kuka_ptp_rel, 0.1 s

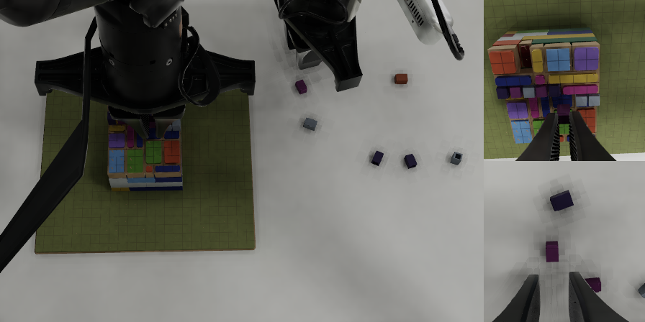R joints 28 130 -95 -2 58 105, 386 -92 30, 0 1 -100, -96 -28 0, 17. L joints -41 115 -80 1 59 -41, 288 51 76, -2 0 -100, -1 -100 0, 6. Camera -22 14 680, 41 -6 -91, -4 -100 4

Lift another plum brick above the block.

R: PTP_REL {A1 0.04, A2 0.30, A3 0.17, A4 -0.01, A5 -0.47, A6 0.06}
R: GRIP(16.1)
L: PTP_REL {A1 -0.04, A2 0.31, A3 -0.14, A4 0.00, A5 -0.13, A6 -0.05}
L: GRIP(1.1)
